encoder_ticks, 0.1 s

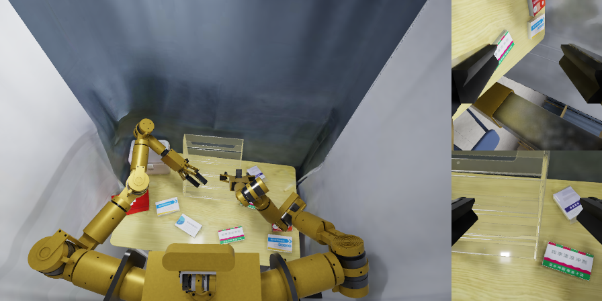R joints -52 98 56 -112 -18 120 38, 477 -116 270, 64 2 -77, -1 -100 -3, 91. L joints 3 104 -156 -33 13 121 0, 423 56 263, -42 -73 -55, -14 -54 83, 62. Camera -111 -49 1466, 52 -1 -86, 1 -100 2
1451,3168,2682,770,1843,3417,2485,91,2082,3235,274,1674,2192,3424,2046,62

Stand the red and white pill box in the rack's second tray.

1462,3121,2630,762,1940,3463,2370,91,2096,3238,273,1668,2171,3423,2068,52
